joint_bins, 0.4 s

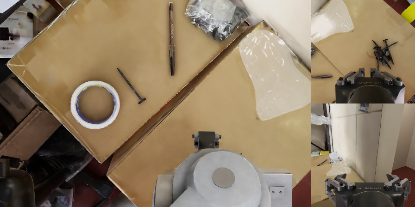R joints -105 57 71 134 42 -33 -22, 420 -342 180, 93 26 -28, 27 -96 1, 102. L joints 125 70 -77 -88 -73 39 47, 491 21 121, 2 -18 -98, -100 -1 -2, 14. Camera 593 151 720, -3 -7 -100, 2 -100 7

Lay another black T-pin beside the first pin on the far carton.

128 128 128 128 128 128 128 255 107 152 147 108 37 134 66 36
